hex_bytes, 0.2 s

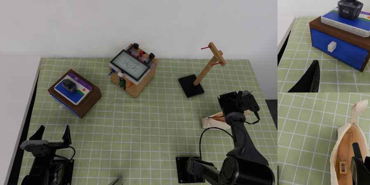R 488 690 245, 58 81 10, 17 0 -98, 9. L -300 703 165, -1 21 98, 100 -6 2, 100. Camera 851, 7 90 44, 100 -7 0

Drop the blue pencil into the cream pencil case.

800800800800800800F89800800800800800800000
